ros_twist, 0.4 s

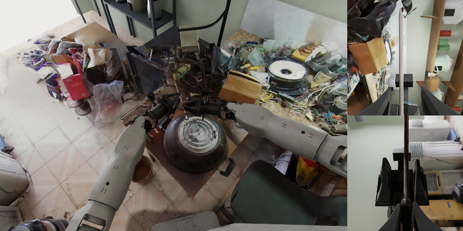R 594 -88 281, 37 93 -1, 0 -1 -100, 14. L 643 -67 287, 51 -86 1, 0 1 100, 36. Base. Head -12 58. Camera 170 46 915, 52 -10 -85, -22 -98 -2

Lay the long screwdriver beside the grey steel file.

right_twist: {linear: {x: 0.000, y: 0.000, z: 0.000}, angular: {x: 0.00, y: 0.00, z: 0.00}}
right_gripper: {position: 0.000}
left_twist: {linear: {x: -0.002, y: -0.014, z: 0.000}, angular: {x: 0.00, y: 0.00, z: 0.00}}
left_gripper: {position: 0.036}
cmd_vel: {linear: {x: 0.000, y: 0.000}, angular: {z: 0.000}}
head: {pan: 0.00, tilt: 0.00}
